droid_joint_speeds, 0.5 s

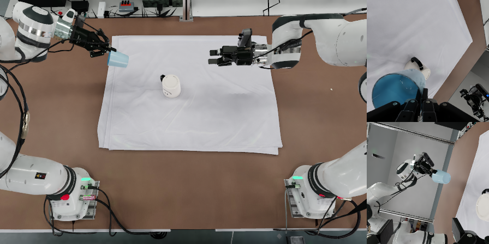R joints 19 17 3 -128 107 105 -71, 473 -77 289, -1 100 -4, 26 -4 -96, 89. L joints -10 13 11 -119 -62 109 5, 551 339 246, -3 -81 -58, 51 -51 69, 5. Camera -98 23 1035, 36 1 -93, -1 -100 -1

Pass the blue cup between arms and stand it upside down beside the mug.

[0.09, 0.27, 0.10, 0.30, 0.12, 0.11, 0.31, 0.00, -0.09, 0.18, -0.26, 0.01, -0.76, -0.12, 0.31, 1.00]
